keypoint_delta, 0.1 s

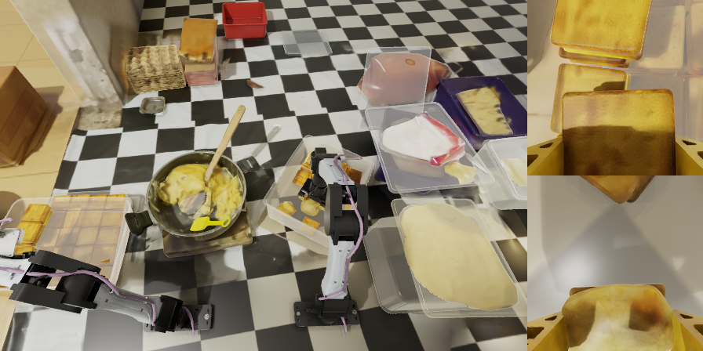R 202 941 498, -4 100 -7, 86 0 -51, 60. L -712 823 238, -30 84 45, 95 25 16, 60. Camera 967, 1 83 55, 100 -1 0

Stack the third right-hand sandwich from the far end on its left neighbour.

R500500500504500498496500502 L476501498513495505521492536
